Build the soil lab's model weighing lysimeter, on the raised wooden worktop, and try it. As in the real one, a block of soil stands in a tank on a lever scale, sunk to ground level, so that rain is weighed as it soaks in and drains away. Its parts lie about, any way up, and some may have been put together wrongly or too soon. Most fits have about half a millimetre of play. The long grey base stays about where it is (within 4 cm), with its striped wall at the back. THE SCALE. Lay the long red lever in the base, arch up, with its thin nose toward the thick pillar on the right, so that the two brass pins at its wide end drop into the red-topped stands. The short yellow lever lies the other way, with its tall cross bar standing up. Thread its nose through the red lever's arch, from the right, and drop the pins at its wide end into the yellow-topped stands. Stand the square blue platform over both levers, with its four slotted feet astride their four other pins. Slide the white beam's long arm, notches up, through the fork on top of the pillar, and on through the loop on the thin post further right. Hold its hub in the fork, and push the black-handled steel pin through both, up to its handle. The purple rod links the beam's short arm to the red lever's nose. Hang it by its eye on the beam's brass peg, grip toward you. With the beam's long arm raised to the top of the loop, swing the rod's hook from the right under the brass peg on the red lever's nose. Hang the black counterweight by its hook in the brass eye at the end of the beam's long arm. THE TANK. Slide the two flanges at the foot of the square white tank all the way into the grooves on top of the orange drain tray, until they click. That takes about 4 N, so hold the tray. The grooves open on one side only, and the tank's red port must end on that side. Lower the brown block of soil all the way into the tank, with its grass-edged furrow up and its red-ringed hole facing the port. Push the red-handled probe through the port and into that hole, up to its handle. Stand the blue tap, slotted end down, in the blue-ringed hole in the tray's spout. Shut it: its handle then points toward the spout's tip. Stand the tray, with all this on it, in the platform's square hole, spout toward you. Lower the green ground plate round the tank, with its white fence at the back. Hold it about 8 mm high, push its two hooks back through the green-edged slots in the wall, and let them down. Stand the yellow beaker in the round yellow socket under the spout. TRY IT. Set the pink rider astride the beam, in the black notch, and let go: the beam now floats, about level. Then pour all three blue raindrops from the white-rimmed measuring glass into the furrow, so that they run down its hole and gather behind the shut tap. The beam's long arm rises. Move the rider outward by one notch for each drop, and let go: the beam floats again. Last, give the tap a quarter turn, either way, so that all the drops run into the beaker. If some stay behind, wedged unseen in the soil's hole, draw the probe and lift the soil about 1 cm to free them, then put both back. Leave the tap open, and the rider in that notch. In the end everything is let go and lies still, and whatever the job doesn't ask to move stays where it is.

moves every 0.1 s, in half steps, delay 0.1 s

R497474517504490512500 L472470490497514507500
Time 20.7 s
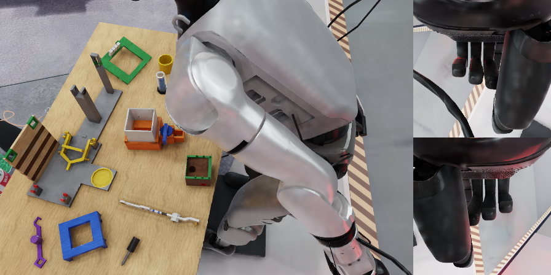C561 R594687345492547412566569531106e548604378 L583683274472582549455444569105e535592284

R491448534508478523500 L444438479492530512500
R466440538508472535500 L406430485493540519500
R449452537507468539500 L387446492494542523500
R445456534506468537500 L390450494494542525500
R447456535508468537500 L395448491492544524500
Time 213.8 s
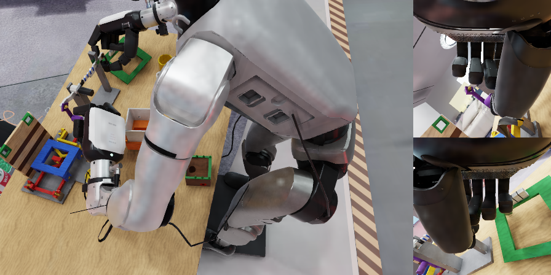C561 R434658395469556423407497536022e513603414 L428649348451574546464531412029e477609283

hold
hold
R502502500500500500528
R500500500500500500528
R501496508500500500519 L518488501490502488500
R503494516500500500507 L535474502480502477500
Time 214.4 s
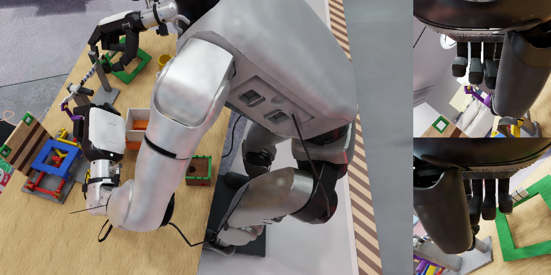C561 R434658395469556423406497535036e513602415 L427649347451575544465529411029e476606281

R507486531500500500505 L557464511476506467500
R511480545 L571464527480508463500
R515454540503498495500 L566472521482506463510
R519430527509494492500 L556476517484502462510
R512424512509492492500 L543480515489502469507
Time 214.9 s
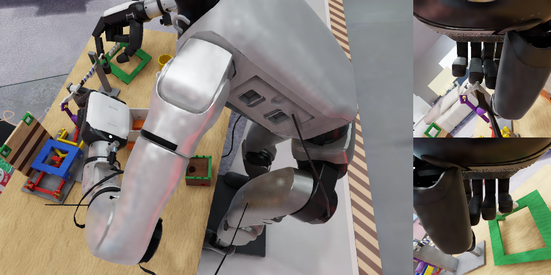C561 R440653403475561425405500532036e514595417 L436644347472592528469520407033e475592270

R515424491504488497513 L539478514491502473515
R524426488502486500513 L535478513491502473515
R528420483505484503509 L533478513489500473509
R513418467500484514525 L535480513489500473515
R516438461503482518524 L535482513489500473515
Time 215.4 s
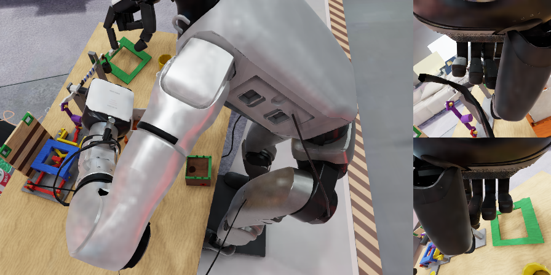C561 R450641400487565425402506521055e518578421 L443642349492598520473517405048e473585268

R541474455503480508514 L533482513491500473510
R552500447501484504523 L533484513491500471517
R551510439499486504523 L532484511489498471516
R550518435496488503514 L530486511489498471510
R548532433496490499518 L528488512489498473515
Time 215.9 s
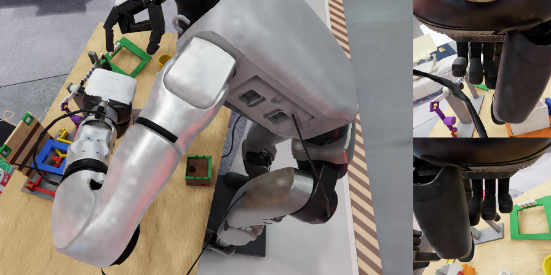C561 R458640388494564424400500508084e525578419 L448640351512599511478513403066e470583269

R541542432496492499517 L526490510489498473514
R538550433497494496510 L526490510491496473509
R534560436499496494505e492538499 L524496508489496471509
R530568436501498492500e497552494 L519500507489496471509
R527570443500500490500 L513502504489496473506
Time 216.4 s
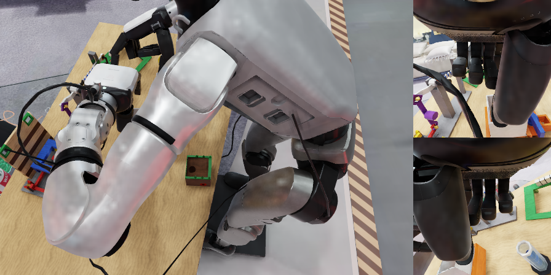C561 R461648373495563422400496504098e523585419 L453642353533594502483508402080e467584272

R534558460500498488500 L508504499493496483500
R530548461502498488500 L506510497491496481500
R520538460503498491500 L503514495489496480500
R512534460503500491500 L503516495488494478500
R515526469501498492500 L501510494491496483500
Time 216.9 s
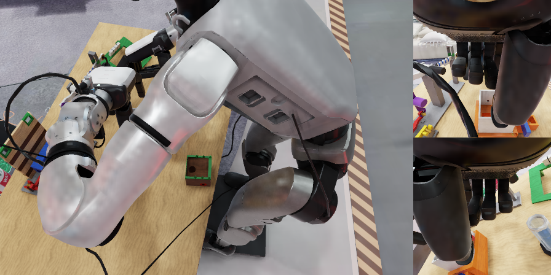C561 R462656365497563423400500504098e524594416 L455646351547588495487501401080e465586274

R517526479501498494500 L500500498497498492500
R516526487 L496494503
R514528489 L495492505
R515526491501498494500 L497492507
R514524489499496494500 L497492507
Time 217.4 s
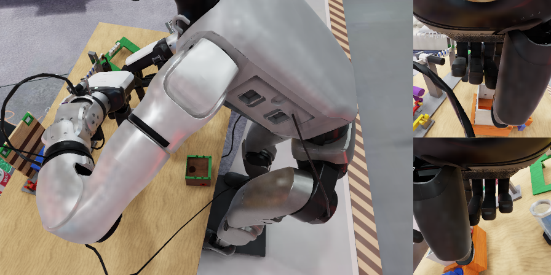C561 R462660364497564423400500504098e524598415 L455647350549587494487500401080e464586275

R514524489 L495492507
R514524489 L495494507
R516516489 L497496505
R517510491
R515506491
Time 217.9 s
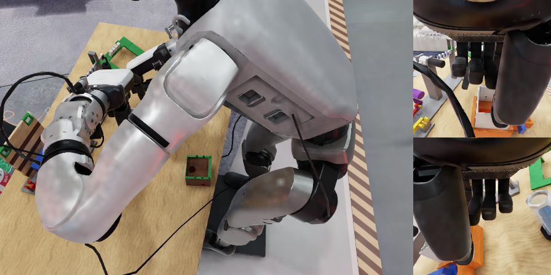C561 R462663363498564423400501504098e524600414 L455646351549587495487501401080e464586275

R512504490
R513504492
R512504490
R511502492
R507502495
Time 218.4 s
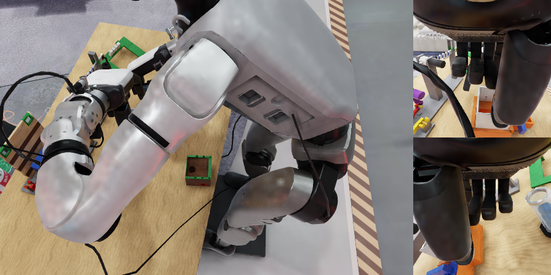C561 R463663362499564423400502503098e524600413 L455646351549587495487501401080e464586275

R506500497
hold
hold
hold
hold
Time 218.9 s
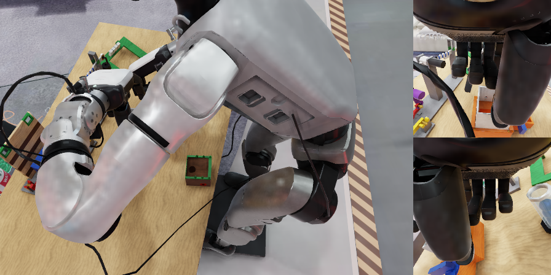C561 R464663362500563423400503503098e524601413 L455646351549587495487501401080e464587276

R501508496 L500508500
R501514492500502500500 L502514502500502500500
R500520488 L502524502
R500522488 L504530497
R499518492 L503526493
R499516494 L503522493
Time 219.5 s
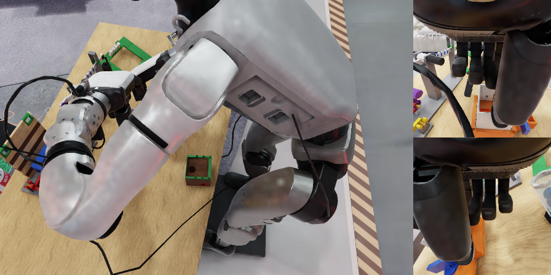C561 R464666359499563422400503503098e524603411 L454650352548587495487502401080e464589277

R499514494 L503522495
R499514492 L506524497
R499512494 L505520495
R499512494 L505518495
R497512492 L505520495
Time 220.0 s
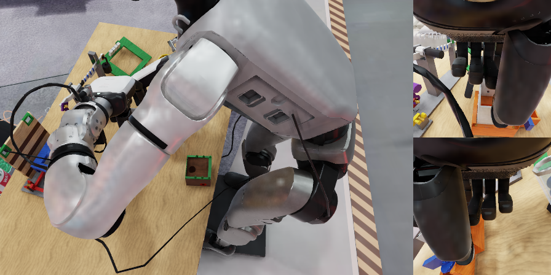C561 R464668357500563422400503503098e524606410 L454653352548588495487501401080e464590277

R497510494 L506516497
R498506498 L505510495
R500504502500502500460 L506506497500502498460
R498500500500502502460 L506504497500502498460
R498500500500500502460 L506506497500500498460
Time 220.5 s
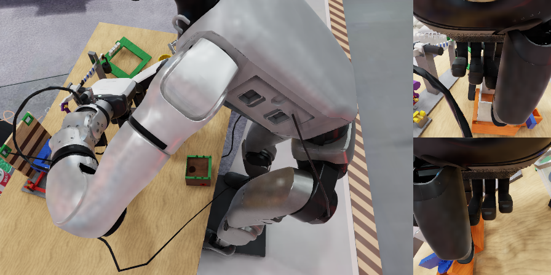C561 R464669357499563423400503504084e524607409 L454654352549587495487502401064e464591278

R500502498500500500460 L506504497498500500460
R500502498500500500460 L506504497498500500460
R500502500500500500460 L506504497498502500460
L504504497
L504504497
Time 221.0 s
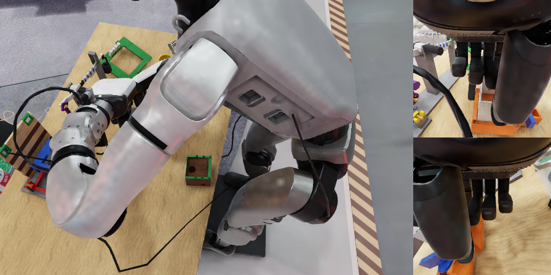C561 R464669357499563423400502503084e524607409 L454654352548588495487502401064e464591278

L504504497
L504504497
L504504497
L504504497
L504504497
L504504497
R500500500 L501502496500500498490
R502498502498498500490 L499498496
L501498492
L500498488
L497498484
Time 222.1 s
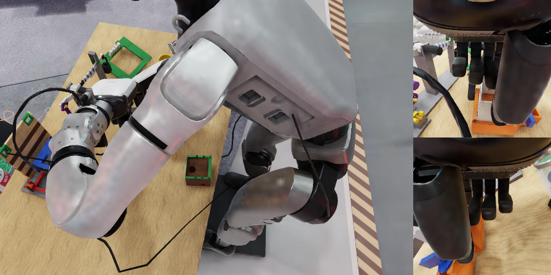C561 R464669357500563422400502502084e524607409 L455654352549587495486502401064e464591277

L497500482
R497500505 L496500478
R497502507 L494502477
R497502507 L493502473
R495504509 L493504471
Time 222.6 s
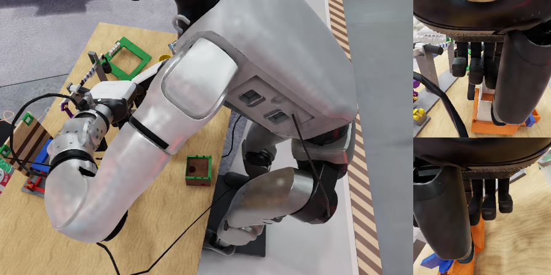C561 R464668356500561421400502501084e524607409 L455653350550587497487505401064e465589276

R496506511 L491506471
R496508513506504499490 L490508467494500501490
R500500500500500500490 L500500500500500500490
R500500500 L500500500
L501498504
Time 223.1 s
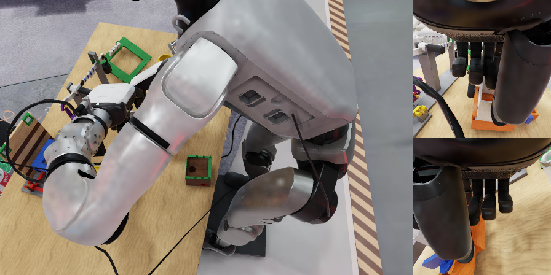C561 R465669356501562421400502501084e524607409 L455654349550587498487505401064e466589275

R499496496 L500496500
R499496496 L500496500
R499496496 L498496500
R497496496 L498496500
R498496498
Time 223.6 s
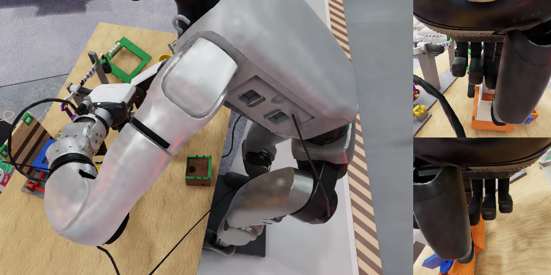C561 R465668356501561421400502500084e524607409 L455653348550587498487505401064e466589275

hold
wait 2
R499500496 L499500496
R499500492 L500500490
R500500490 L500502488
R500502490 L501504484
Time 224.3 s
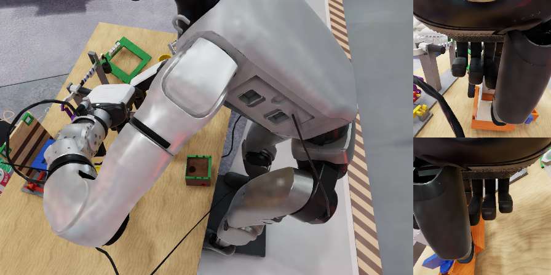C561 R464668355500561420400502501084e524607409 L455653347550587498487505401064e466588274

R501502492 L501504484
R499502492 L501506482
R499506494 L501506482
R499508496 L501508480
R500508498 L501508480
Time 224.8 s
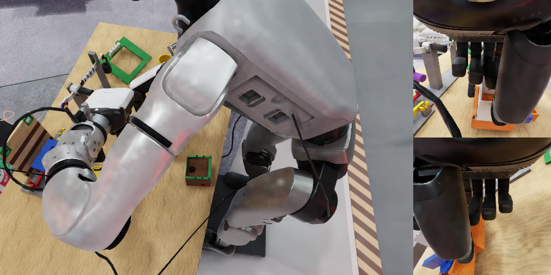C561 R464668352500560420400502501084e524608408 L455653345549587499487506401064e467587273

R500508502 L500508478
R501508504 L500508476
R501506504 L500506478
R501506504 L500506478
R501506504 L502506475
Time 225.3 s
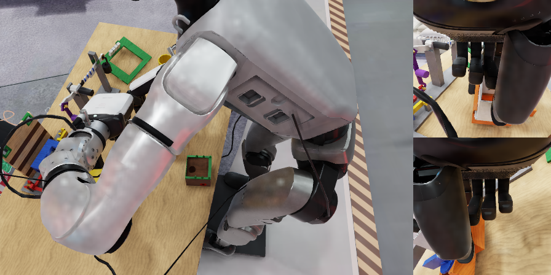C561 R464668352500560420400501501084e524608408 L455653342549587499487506401064e468586272

R501506504 L500506478
R501504504 L500506478
R501504504 L500506478
R501504504 L500506478
R503504504 L500504478
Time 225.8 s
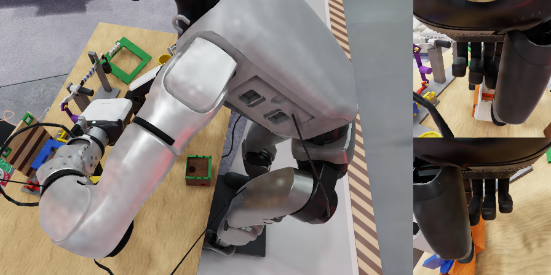C561 R464668352500560420400501500084e524608408 L455653338549587499487506401064e468584271

R503504504 L500504476
R503504504 L500504476
R503504504 L500504478
L500504478
L500504478
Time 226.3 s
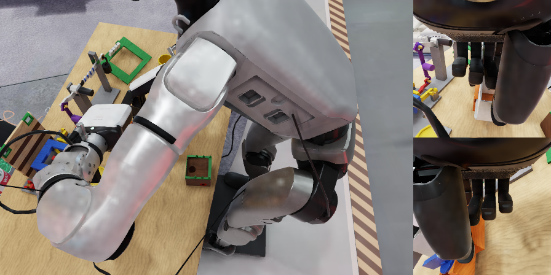C561 R464668352500561420400501500084e524608408 L455654335549587499487506401064e469583270

L500504478
L500504478
L501502482
L501502482
L501502480
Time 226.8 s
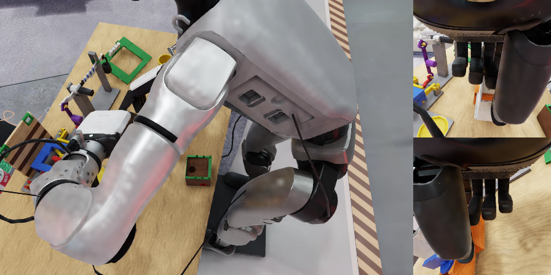C561 R464669353500561421400501501084e524608408 L454654331549587498486506401064e470582269

L501502480
L501504480
L500506478
L498506478
L497506482
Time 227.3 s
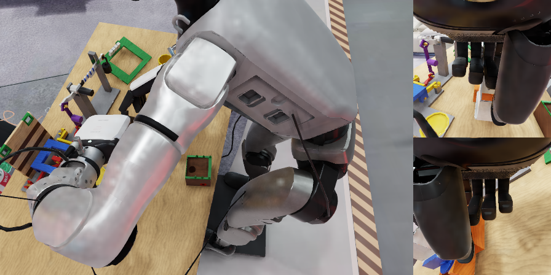C561 R464669353500561421400501501084e524608408 L455653328549587499486506401064e470580269

L498506488
L498506490
L499506492
L501506492
L499506492
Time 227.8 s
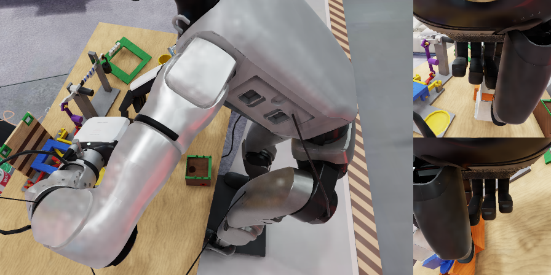C561 R464669353500561421400501501084e524608408 L455654328549587498486506401064e471580268

L499504494
L499504496
hold
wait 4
L504502489500484498490
L507502479502468498490
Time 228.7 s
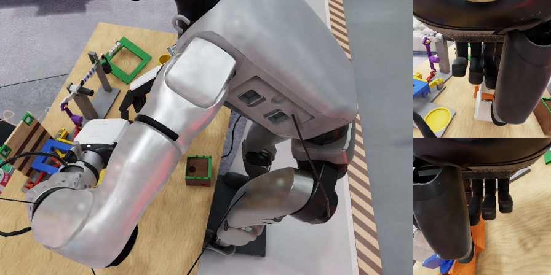C561 R464669353500561421400501501084e524608408 L455655326550587498488505401064e472579268

L506498477504456497490
L502494489508454501490
L502496489506454501490
L502500489504452499490
L505502491504452499490
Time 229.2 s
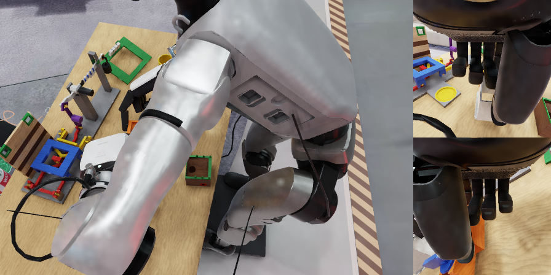C561 R464669353500561421400501501084e524608408 L456656317548586517526505404064e477573264

L507506491504452497490
L507510491502454498490
L509512490502454498490
L511512490502454498490
L514512489501452496490
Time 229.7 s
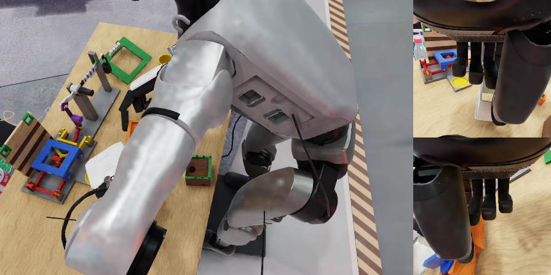C561 R464669353500561421400501501084e524608408 L457658312540585533555506417064e480572263

L514512489499456496490
L514512489499458496490
L513510494499470496490
L515508493501470496490
L517510493501468496490
